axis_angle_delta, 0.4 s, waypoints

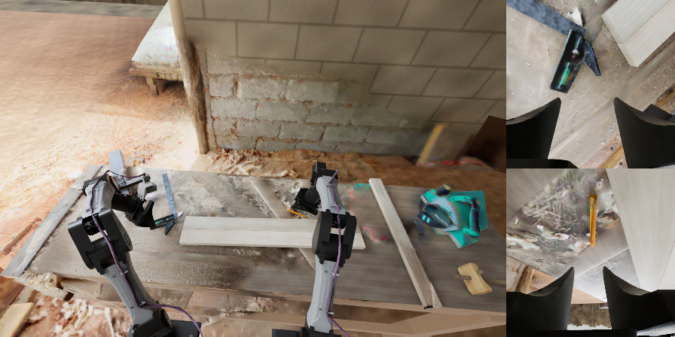R 497 -210 68, 9 15 -98, -93 37 -3, 40. L 352 393 90, 24 -53 -81, -56 -76 33, 74. Camera -48 -34 894, 67 3 -75, 7 -100 3

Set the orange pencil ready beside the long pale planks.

right position: -0.4 0.1 -1.4; rotation: -0.47 0.87 0.16 2.3; gripper: 4.0
left position: 2.6 -0.2 -0.5; rotation: -0.05 -0.79 -0.61 31.4; gripper: 7.4
